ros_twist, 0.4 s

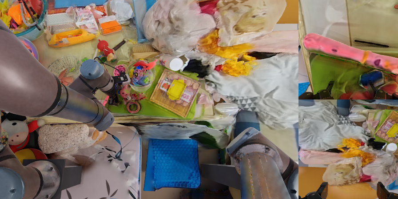R 376 -478 634, 49 -2 -87, -1 100 -2, 87. L 388 156 63, -2 -21 -98, 99 -11 0, 62. Camera 80 4 958, 31 0 -95, 0 -100 0

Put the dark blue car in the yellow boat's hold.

right_twist: {linear: {x: 0.000, y: 0.000, z: 0.000}, angular: {x: 0.00, y: 0.00, z: 0.00}}
right_gripper: {position: 0.088}
left_twist: {linear: {x: -0.031, y: 0.006, z: 0.005}, angular: {x: 0.00, y: 0.00, z: 0.00}}
left_gripper: {position: 0.061}
